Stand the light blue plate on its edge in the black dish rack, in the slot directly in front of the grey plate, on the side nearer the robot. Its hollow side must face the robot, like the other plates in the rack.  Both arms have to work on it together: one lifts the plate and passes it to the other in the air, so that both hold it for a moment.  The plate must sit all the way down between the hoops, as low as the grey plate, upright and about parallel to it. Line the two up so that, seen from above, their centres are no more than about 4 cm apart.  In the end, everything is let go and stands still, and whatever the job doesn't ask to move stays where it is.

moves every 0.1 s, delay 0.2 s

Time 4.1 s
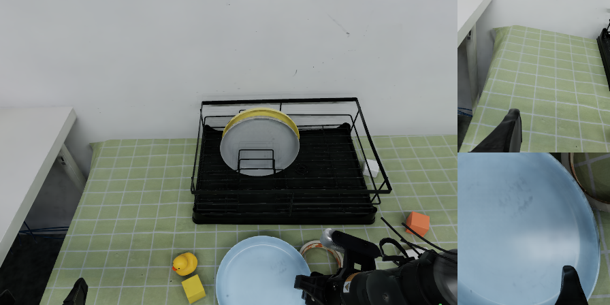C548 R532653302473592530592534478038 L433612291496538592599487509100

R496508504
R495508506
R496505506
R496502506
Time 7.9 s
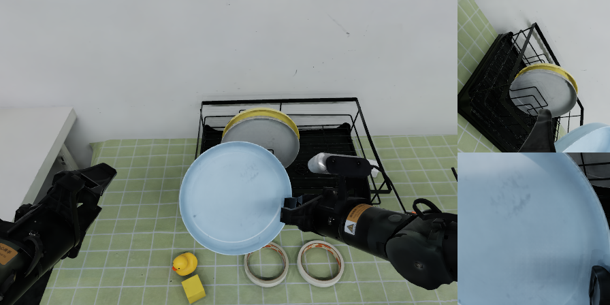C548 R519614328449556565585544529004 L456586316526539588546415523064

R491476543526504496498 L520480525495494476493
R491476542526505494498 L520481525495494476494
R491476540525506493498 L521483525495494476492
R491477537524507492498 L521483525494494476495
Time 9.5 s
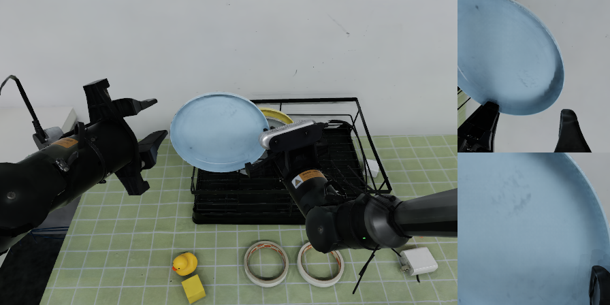C548 R513604359468514594594497533004 L473574337537535586479413544038

R500496500
R500497500
R500498500
R500498500
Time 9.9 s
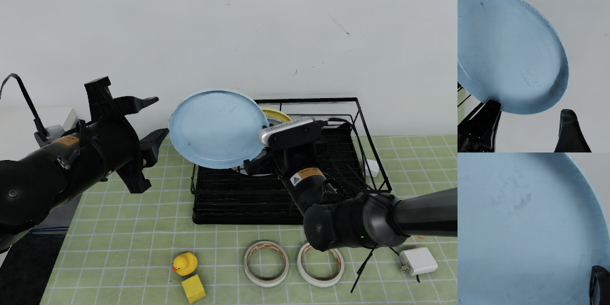C548 R513603359468513594595498533004 L473574337537535586479413544038

R500498500
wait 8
L507502513500499499500
L515505526500498499500
L521511538499497499500
L524515544498496499500
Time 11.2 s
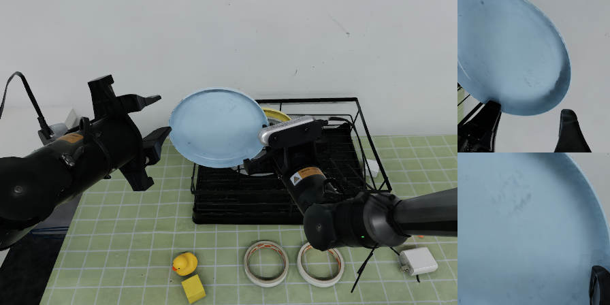C548 R513602359468512594595498532004 L475574339537535586479413544038

L522516541499497500500
L518515537
L513511529
L509508523
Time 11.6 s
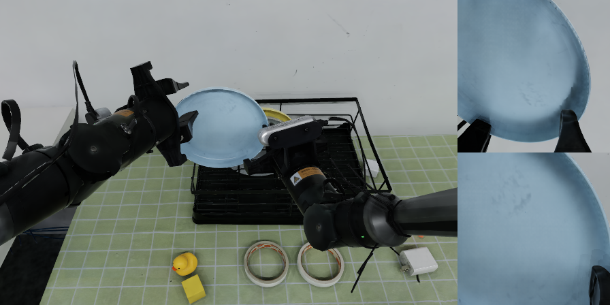C548 R513602359468512594595498532004 L482579352534537586476415546038

L506506517
L505504514
L502502509
L500500506
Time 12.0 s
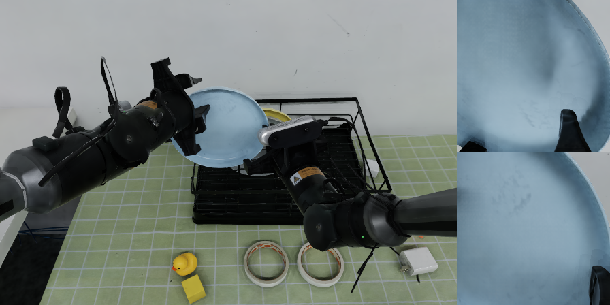C548 R513602359468512594595498532004 L486583361534537587476415546038

L498499503
L498498502
L498498501500499501462
L497499501500499501462
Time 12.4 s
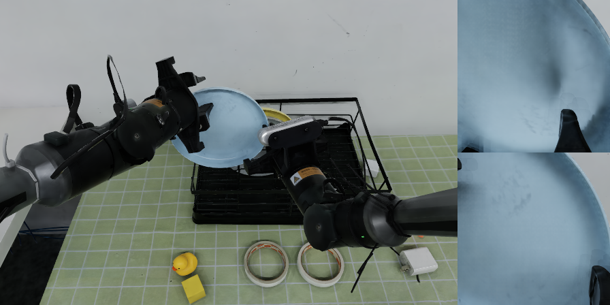C548 R513602359468512594595498532004 L487584362534537586476414546038

L498499500500500501478
L500501499
L500502499
L500502499
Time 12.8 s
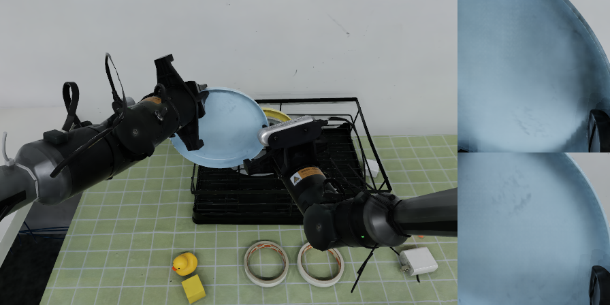C548 R513602359468512594595498533004 L486583363533536587475414545004

L500502499
L500502498
L501502498
L501502498
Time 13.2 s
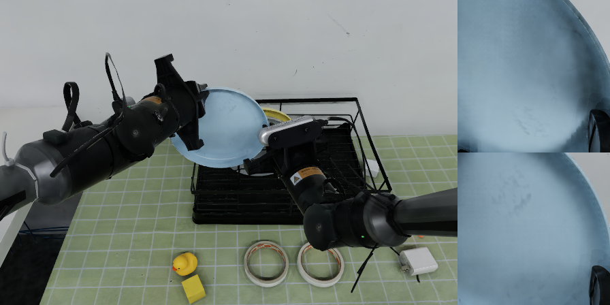C548 R513602359468512594595498532004 L487583363533536587475414545004

L501502499
L500502499
L500502499
L501502499
L501501499
hold
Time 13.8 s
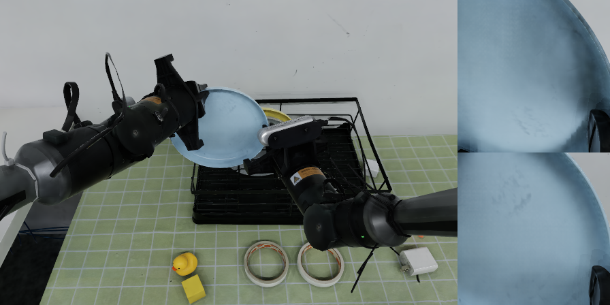C548 R513602359468512594595498533004 L487583363533536587476414545004

R500500500500500501528
R500500500500500501528
R501500500501500499518
R500505499 L498494503502497497497
R500506499 L497492504503497496497
